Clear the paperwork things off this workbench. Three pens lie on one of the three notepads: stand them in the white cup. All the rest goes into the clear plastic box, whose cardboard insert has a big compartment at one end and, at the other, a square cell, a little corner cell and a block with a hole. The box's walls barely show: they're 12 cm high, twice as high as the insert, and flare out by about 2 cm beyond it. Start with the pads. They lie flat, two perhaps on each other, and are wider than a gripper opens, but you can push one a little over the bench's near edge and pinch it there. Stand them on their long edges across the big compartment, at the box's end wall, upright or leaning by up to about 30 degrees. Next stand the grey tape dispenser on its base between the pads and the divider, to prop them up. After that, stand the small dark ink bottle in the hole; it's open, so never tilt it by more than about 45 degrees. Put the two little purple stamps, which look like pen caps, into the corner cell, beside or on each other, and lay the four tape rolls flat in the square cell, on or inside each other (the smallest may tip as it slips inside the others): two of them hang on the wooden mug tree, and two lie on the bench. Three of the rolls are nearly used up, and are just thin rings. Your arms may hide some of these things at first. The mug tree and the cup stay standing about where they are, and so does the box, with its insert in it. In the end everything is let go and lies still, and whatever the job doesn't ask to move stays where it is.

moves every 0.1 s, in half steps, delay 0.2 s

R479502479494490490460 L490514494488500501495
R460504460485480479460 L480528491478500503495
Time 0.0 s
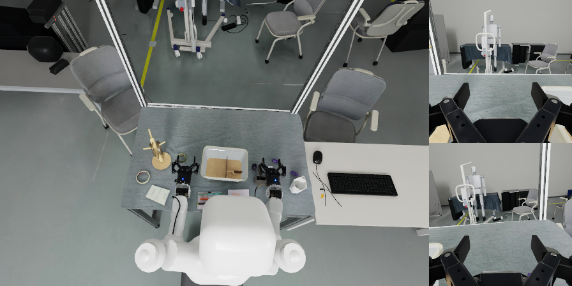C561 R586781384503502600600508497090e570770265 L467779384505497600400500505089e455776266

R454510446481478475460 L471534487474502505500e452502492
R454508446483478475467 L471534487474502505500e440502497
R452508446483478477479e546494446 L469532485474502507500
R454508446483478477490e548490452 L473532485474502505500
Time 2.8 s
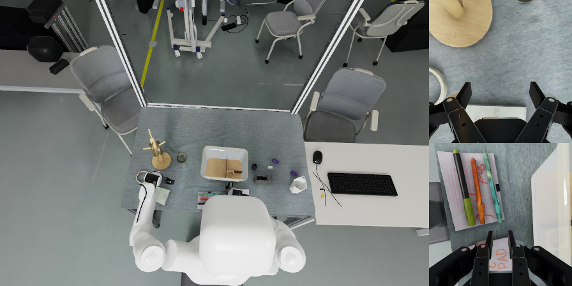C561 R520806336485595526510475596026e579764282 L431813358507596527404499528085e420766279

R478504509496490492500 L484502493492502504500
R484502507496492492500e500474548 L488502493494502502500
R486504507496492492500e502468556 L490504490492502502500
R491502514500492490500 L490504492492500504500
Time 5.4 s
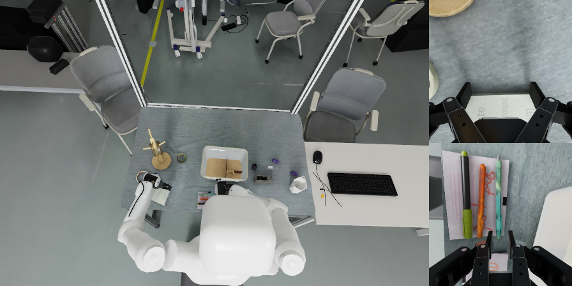C561 R512809339496598517493483598026e574753303 L427822349505599514408499539085e410760279

L502510446496518500500
L502508452496512500500
L500500500500500500500
L500500500500500500500
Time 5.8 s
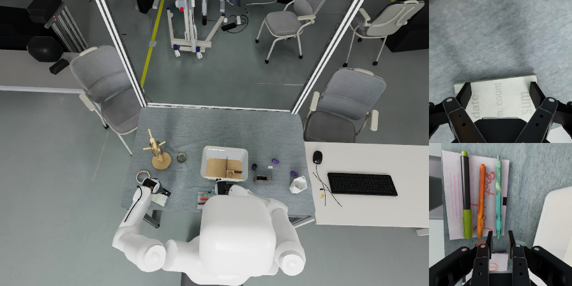C561 R512809339496598517493483598026e574753303 L428822344506599514411499547085e407760275

L502496506
L504500496
hold
hold
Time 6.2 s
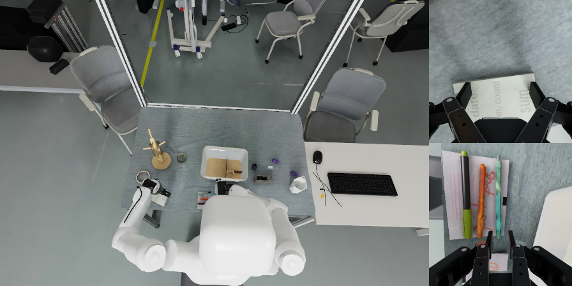C561 R512809339496598517493483598026e574753303 L427822344506599514411499546085e407760274

L502484500
L502468504
L499466520500494500475
L500470536498488500475
L504480534498488500484e500486536
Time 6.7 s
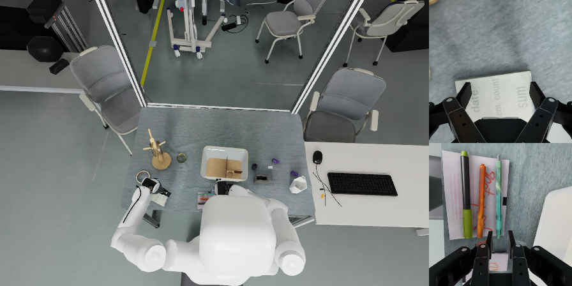C561 R512809339496598517493483598026e574753303 L427817345506599513411499545077e406759276

L507488526500492498500e493484528
L499492518
L499494516500496502500
L503494514500494500500
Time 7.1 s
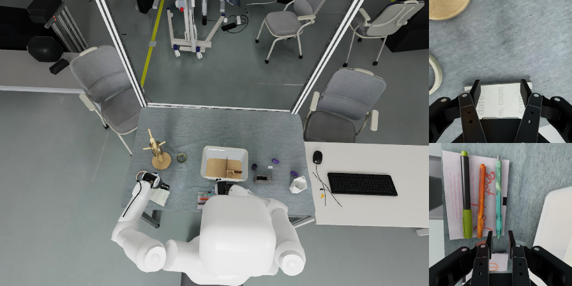C561 R512809339496598517493483598026e574753303 L428814350505599513408500539061e406757281

L505496514498494500500
L504498510e493484518
L504498506e489486513
L494498502
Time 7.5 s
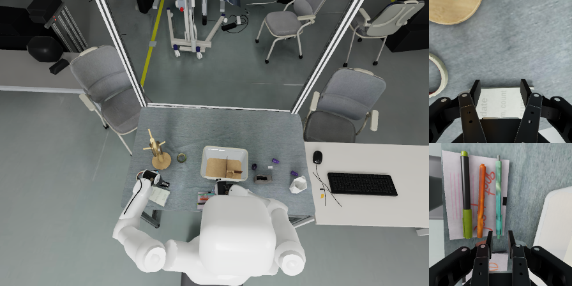C561 R512809339496598517493483598026e574753303 L429814352505599512407500536061e407756284

hold
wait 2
L506514502502506500500
L512528501502514500500
L514532497500514500500
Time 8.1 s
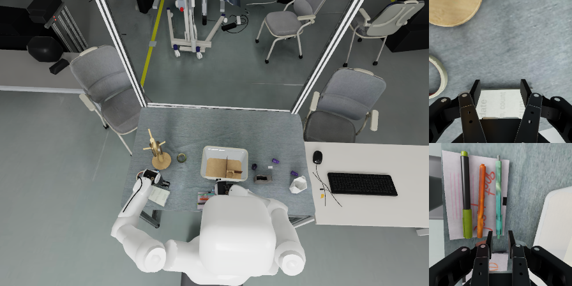C561 R512809339496598517493483598026e574753303 L428814353504599513407499538061e406755285

L512528499500510498500
L508522500
L506518500
L506510500
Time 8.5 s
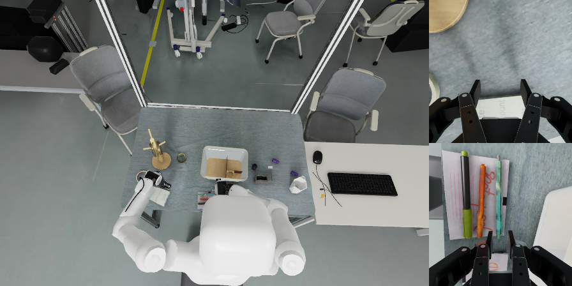C561 R512809339496598517493483598026e574753303 L429821353506599513410499544061e407756285

L506504500
L502500494e492494500
L497500488e488492495
L489498486
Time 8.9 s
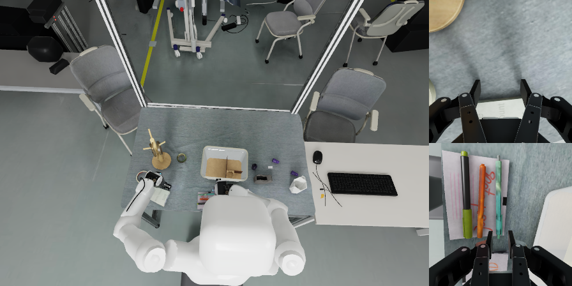C561 R512809339496598517493483598026e574753303 L430821352506599513411500545061e407756285

L491500484
L493502484
L493502484
L495502488
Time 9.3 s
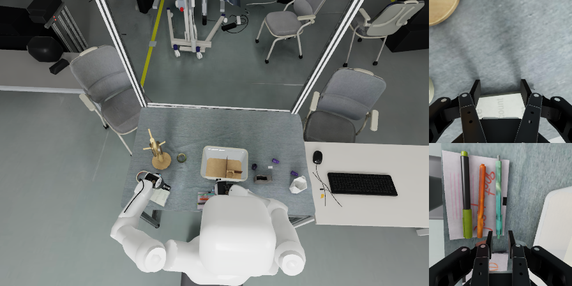C561 R512809339496598517493483598026e574753303 L429821350506599513411499545061e405755283

L496502494
hold
hold
hold
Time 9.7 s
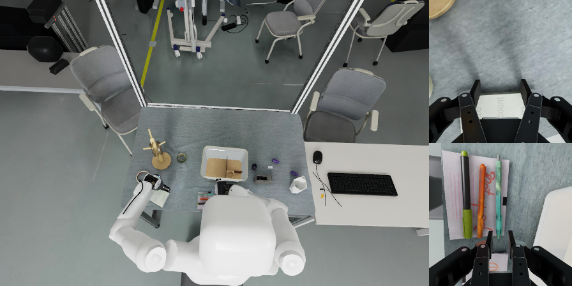C561 R512809339496598517493483598026e574753303 L428821349506599513411500545061e404755282

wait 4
L502500490500502500500
L501500480500506500500
L503500474498508500500
L503500474498508502500
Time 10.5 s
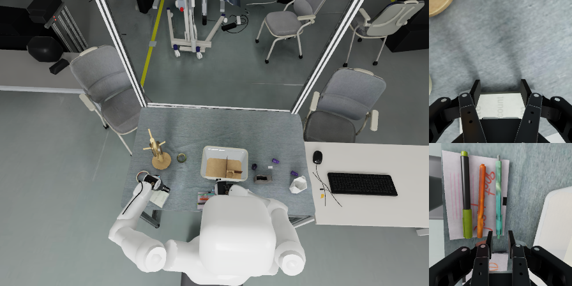C561 R512809339496598517493483598026e574753303 L428821347506599513411500546061e404755281

L503500474500508502500
L501502474500508500500
L501502474500508500500
L501504472498508500500
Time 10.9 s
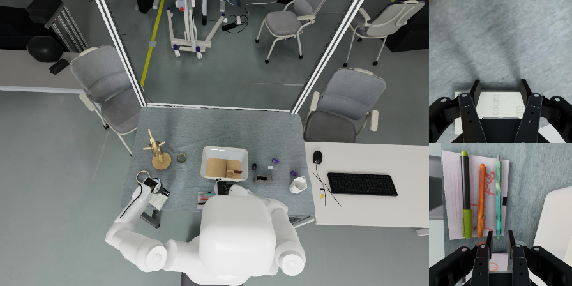C561 R512809339496598517493483598026e574753303 L429821343507599513414499551061e401754277

L501504472
L501506472
L501506480
L501506488
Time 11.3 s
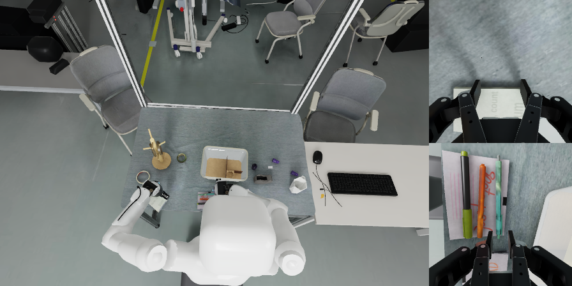C561 R512809339496598517493483598026e574753303 L429820339507599513416499554061e399754275

L502496492
L502488494
L506464504
L508444510
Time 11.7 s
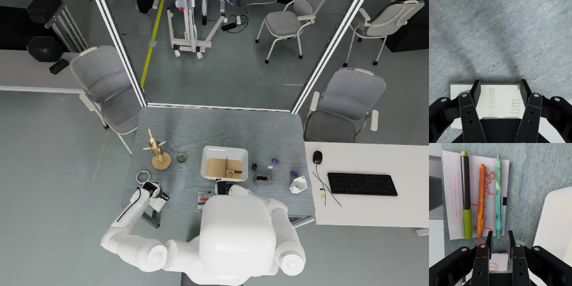C561 R512809339496598517493483598026e574753303 L430819337507599511416500554061e398753274

L505458514
L500484508
hold
hold
